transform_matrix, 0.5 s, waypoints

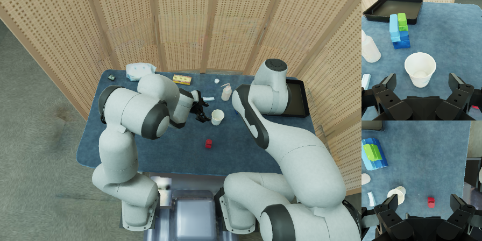R 333 -258 321, 2 -1 -100, -100 1 -2, 85. L 451 -103 128, 8 -77 -63, -100 -10 0, 85. Camera -161 37 1158, 47 1 -88, 3 -100 0
right matrix: -0.010 -1.000 0.019 0.333 -1.000 0.010 -0.008 -0.258 0.008 -0.019 -1.000 0.321; gripper: 0.085
left matrix: 0.062 -0.995 0.078 0.451 -0.629 -0.099 -0.771 -0.103 0.775 -0.001 -0.632 0.128; gripper: 0.085

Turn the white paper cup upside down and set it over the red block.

left matrix: 0.068 -0.994 0.080 0.454 -0.614 -0.105 -0.782 -0.106 0.786 0.004 -0.618 0.123
